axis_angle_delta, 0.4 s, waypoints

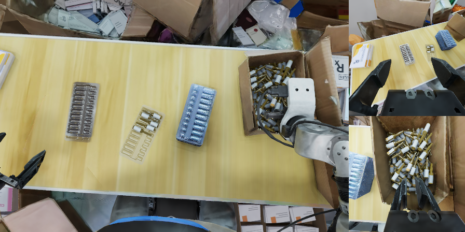R 273 -230 109, 48 1 -88, 2 -100 -1, 14. L 166 281 207, 75 -32 -58, -37 -93 4, 81. Camera 113 -3 753, 22 1 -98, 4 -100 0

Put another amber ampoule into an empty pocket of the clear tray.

right position: 0.6 -0.2 -0.6; rotation: -0.02 -0.03 -1.00 13.7; gripper: 1.5
left position: 0.0 0.0 0.0; rotation: -0.53 -0.84 -0.10 0.1; gripper: 8.2
